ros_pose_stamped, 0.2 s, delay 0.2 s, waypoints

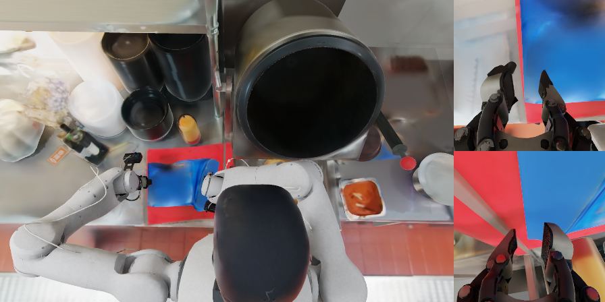R 367 101 38, 34 8 -94, 18 97 15, 32. L 342 394 55, 23 -7 -97, 8 -99 9, 28. Camera 74 49 1256, 33 0 -94, 2 -100 1
right_pose: {position: {x: 0.3669, y: 0.1014, z: 0.0376}, orientation: {x: 0.100, y: 0.979, z: 0.060, w: 0.169}}
right_gripper: {position: 0.0325}
left_pose: {position: {x: 0.3420, y: 0.3936, z: 0.0555}, orientation: {x: 0.992, y: 0.045, z: 0.112, w: 0.042}}
left_gripper: {position: 0.0284}

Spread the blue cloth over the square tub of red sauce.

right_pose: {position: {x: 0.3688, y: 0.1000, z: 0.0244}, orientation: {x: 0.095, y: 0.978, z: 0.061, w: 0.173}}
right_gripper: {position: 0.0312}
left_pose: {position: {x: 0.3421, y: 0.3932, z: 0.0553}, orientation: {x: 0.992, y: 0.046, z: 0.112, w: 0.041}}
left_gripper: {position: 0.0277}
